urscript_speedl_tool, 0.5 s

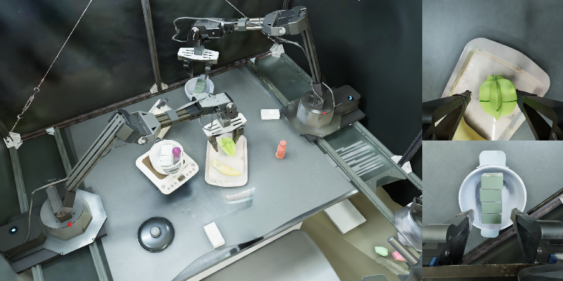R -49 895 1043, 0 100 1, -98 0 21, 48. L 51 973 761, 2 100 3, 90 -3 44, 62. Camera 1005, 0 78 63, 100 0 0

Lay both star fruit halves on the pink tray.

speedl(in_tool([0.000, 0.000, 0.000, 0.00, 0.00, 0.00]), a=5) # right
rq_move(61) # right
speedl(in_tool([-0.007, -0.117, -0.150, 0.00, -0.01, 0.00]), a=5) # left
rq_move(0) # left
